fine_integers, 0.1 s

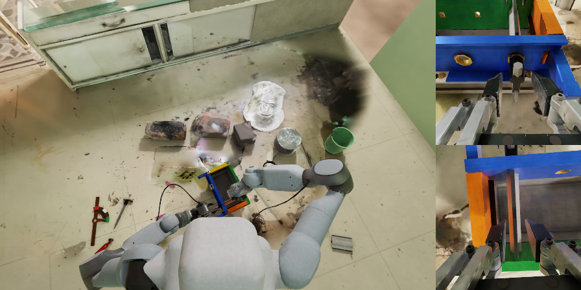R 322 -103 166, -11 21 -97, 91 42 -1, 25. L 274 2 128, 36 -78 -51, -91 -42 0, 34. Camera 46 15 1509, 41 -2 -91, 0 -100 2
32230,-10288,16643,-15810,-24672,-1810,2527,27377,236,12790,19771,-12630,11237,3438

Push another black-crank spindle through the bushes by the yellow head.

32598,-10389,19382,-16558,-24009,-2526,2632,26387,2434,14942,19772,-12652,11231,3568
